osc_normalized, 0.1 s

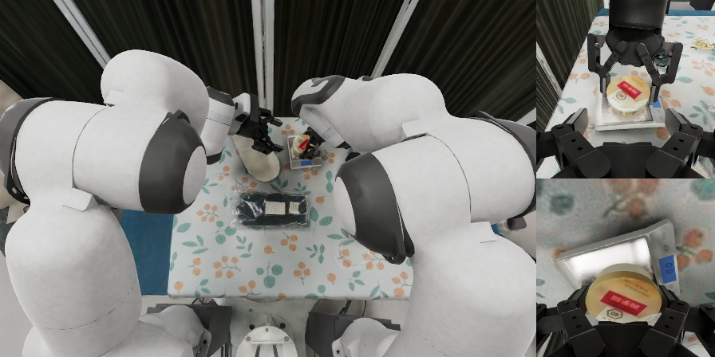R 575 -75 37, 4 38 -92, -99 12 1, 72. L 572 6 92, 7 -83 -55, -100 -9 1, 85. Camera 86 17 859, 40 2 -91, 6 -100 0

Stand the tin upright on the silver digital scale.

[0.000, 0.000, 0.000, 0.000, 0.000, 0.000, 0.26, -0.003, -0.002, 0.003, 0.000, 0.000, 0.000, -1.00]
